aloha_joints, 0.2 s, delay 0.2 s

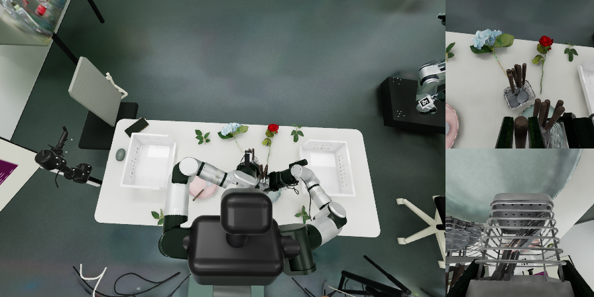R joints -34 -57 33 -78 -105 66 14, 305 -215 141, -9 66 -75, -96 15 25, 78. L joints -105 26 -85 -111 38 86 -29, 361 -93 320, 65 -18 -74, -7 -98 19, 14. Camera 49 44 1434, 35 0 -94, 1 -100 0
[-1.833, 0.456, -1.487, -1.940, 0.658, 1.494, -0.500, 0.16, -0.601, -1.002, 0.581, -1.365, -1.829, 1.155, 0.253, 0.90]

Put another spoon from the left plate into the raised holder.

[-1.854, 0.347, -1.578, -1.734, 0.373, 1.175, -0.383, 0.00, -0.601, -1.002, 0.581, -1.365, -1.829, 1.155, 0.253, 0.42]
